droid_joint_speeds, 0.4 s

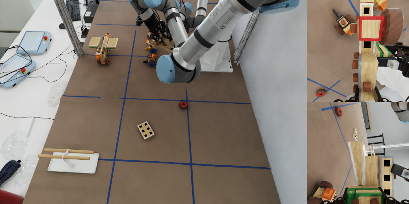R joints 10 -60 87 -7 66 -70, 367 57 193, 55 77 -31, 24 21 95, 64. L joints -42 -142 -99 -39 -142 1, 365 121 257, -55 3 -84, -55 -77 33, 31. Camera 385 1124 1007, 2 -57 -82, -100 -4 0

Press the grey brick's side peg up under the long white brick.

[0.00, 0.00, 0.00, 0.00, 0.00, 0.00, 0.72, 0.01, 0.01, 0.00, -0.03, 0.00, -0.01, 1.00]
